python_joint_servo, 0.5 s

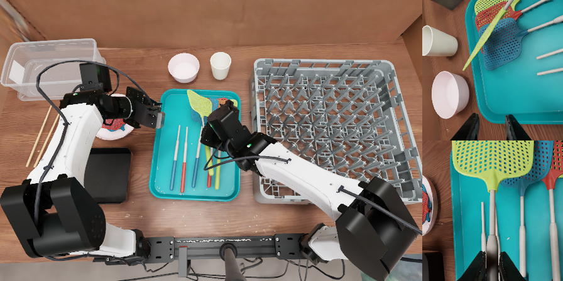R joints 41 96 60 -13 -1 59, 335 46 126, 49 45 -75, -13 -81 -58, 9. L joints 7 99 75 -43 38 116, 401 192 170, 37 -59 -72, -77 24 -59, 22. Camera 70 35 793, 33 0 -94, -2 -100 -1
right.servo_j([0.719, 1.677, 1.039, -0.230, -0.017, 1.033])
right.gripper.move(0.009)
left.servo_j([0.115, 1.733, 1.311, -0.751, 0.670, 2.016])
left.gripper.move(0.022)

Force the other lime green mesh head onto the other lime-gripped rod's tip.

right.servo_j([0.927, 1.926, 1.333, -0.472, 0.475, 1.018])
right.gripper.move(0.000)
left.servo_j([0.188, 1.942, 1.597, -1.036, 0.328, 2.021])
left.gripper.move(0.021)
